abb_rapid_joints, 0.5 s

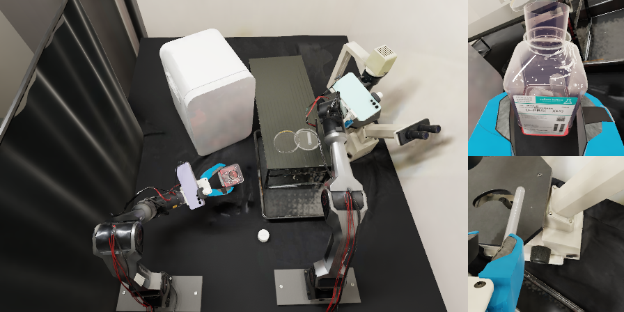R joints 0 114 -117 -34 67 -153, 542 -427 231, 45 -52 -72, -87 -44 -23, 33. L joints 4 98 -31 74 -58 133, 369 26 107, 48 -80 -35, -85 -32 -42, 79. Camera -93 9 1052, 51 -1 -86, -4 -100 -1
T_ROB_R: MoveAbsJ [-0.4,114.4,-117.1,-34.0,67.0,-152.6], vmax, fine, tool0;
T_ROB_R: g_MoveTo 32.6;
T_ROB_L: MoveAbsJ [4.1,97.6,-31.2,74.3,-57.9,133.0], vmax, fine, tool0;
T_ROB_L: g_MoveTo 79.4;

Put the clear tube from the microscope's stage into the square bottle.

T_ROB_R: MoveAbsJ [-1.3,117.6,-118.5,-33.6,68.2,-151.4], vmax, fine, tool0;
T_ROB_R: g_MoveTo 33.6;
T_ROB_L: g_MoveTo 38.9;
